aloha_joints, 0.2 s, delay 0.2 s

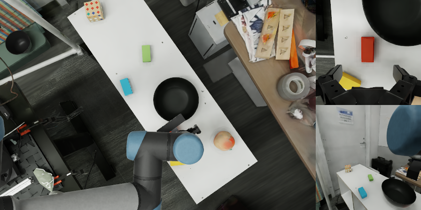R joints -213 -52 91 -130 -90 -128, 634 -245 102, 0 0 -100, 100 10 0, 85. Camera 607 -137 1026, 2 4 -100, 86 -50 0
[-3.710, -0.905, 1.597, -2.265, -1.568, -2.238, 1.00]

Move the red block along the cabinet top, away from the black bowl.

[-3.703, -0.864, 1.617, -2.322, -1.568, -2.231, 0.59]
